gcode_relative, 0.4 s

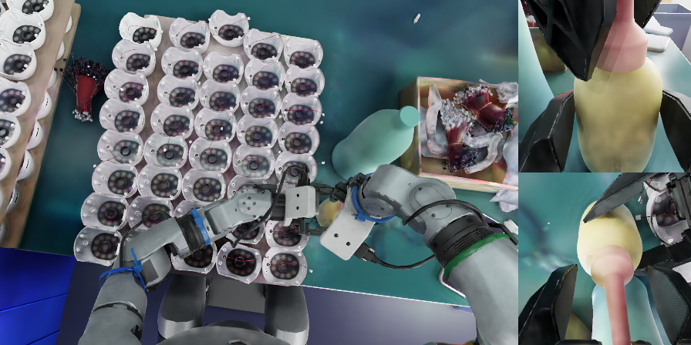R 254 -165 113, 0 -1 -100, 46 89 -1, 52. L 251 -160 69, 7 -99 -10, -100 -7 1, 58. Camera 158 14 714, 22 -3 -98, 12 -99 6

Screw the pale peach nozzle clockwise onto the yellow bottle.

T1 G91 G1 X2.9 Y-0.7 Z36.9 A-0.4 B-1.2 C0.2 S51.8
T2 G91 G1 X0.0 Y0.0 Z0.0 A0.0 B0.0 C0.0 S40.1
